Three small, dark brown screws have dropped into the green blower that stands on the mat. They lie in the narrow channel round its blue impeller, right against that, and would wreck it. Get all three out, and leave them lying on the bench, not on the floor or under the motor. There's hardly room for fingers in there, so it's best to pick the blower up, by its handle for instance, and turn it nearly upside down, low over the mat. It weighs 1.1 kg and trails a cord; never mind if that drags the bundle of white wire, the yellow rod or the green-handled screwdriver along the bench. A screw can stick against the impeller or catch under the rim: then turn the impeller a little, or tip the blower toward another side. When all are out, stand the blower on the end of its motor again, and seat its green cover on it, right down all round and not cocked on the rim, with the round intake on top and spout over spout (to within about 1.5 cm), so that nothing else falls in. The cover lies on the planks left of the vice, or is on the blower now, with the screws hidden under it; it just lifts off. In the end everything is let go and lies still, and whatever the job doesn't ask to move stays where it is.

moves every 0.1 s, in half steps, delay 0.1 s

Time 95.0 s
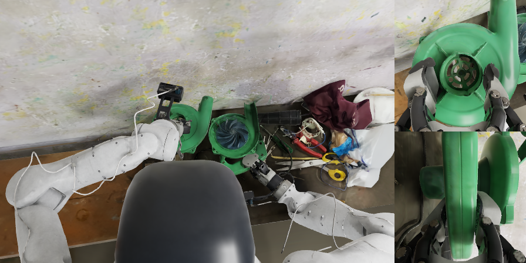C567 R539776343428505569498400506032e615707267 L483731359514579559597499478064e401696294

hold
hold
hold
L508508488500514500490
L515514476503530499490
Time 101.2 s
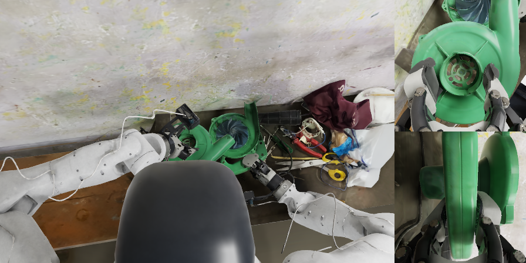C567 R539775343427505569499400506032e615707267 L492739344548577541565500424063e388687288

hold
hold
R500490500494506494490 L473490505502492501490
R500480500488512487490 L443482512504484501490
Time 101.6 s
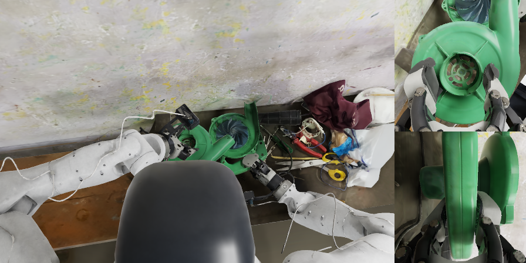C567 R539775343428506569498400507032e615707266 L491739344548577542565500424063e387687287

R503472499488514487490 L432482514506482502490
R501470498488514485490 L434482513506482502490
R499474497486514485490 L432482514506480502490
R499476497486514485490 L433482515506482502490
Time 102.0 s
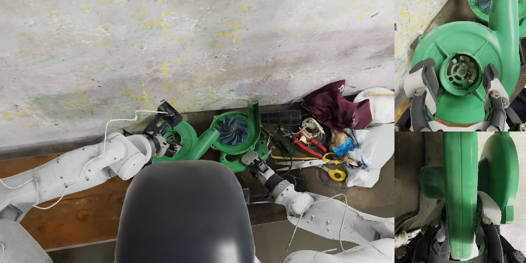C567 R539771343437520574489402517032e619700263 L478736346542576549574503433063e380685281

R498476499486514485490 L432486514505482504490e473502463
R499476497484514486490 L427490515505480504490e473506461
R497476497486514487490 L433496511504480501490
R497476497486514487490 L433498511506482502490
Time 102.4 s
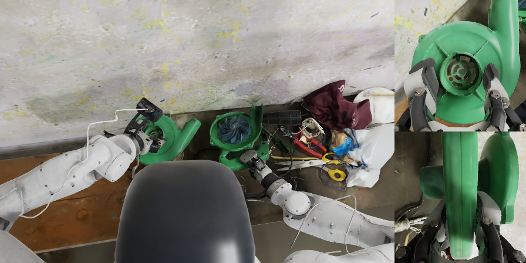C567 R539768342447536577481407530032e622695260 L464733349533575557582506444063e375685274

R497478497484514486490 L430498514506482502490
R497480497484512486490 L430498514503480503490
R495478496484512486490 L430498514505480504490
R495478496483514488490 L428498513506480502490
